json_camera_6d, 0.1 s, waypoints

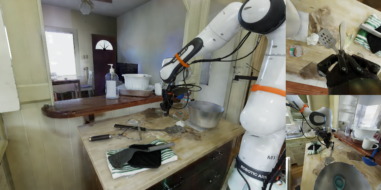R 150 122 911, -1 97 23, -63 18 -75, 8. Camera 488, 3 -96 -26
{"arm": {"position": [0.150, 0.122, 0.911], "rotation": [0.775, 0.154, -0.613, -0.632, 0.175, -0.755], "gripper": 0.008}}

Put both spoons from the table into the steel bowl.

{"arm": {"position": [0.237, 0.053, 0.941], "rotation": [0.572, 0.131, -0.810, -0.820, 0.101, -0.564], "gripper": 0.000}}
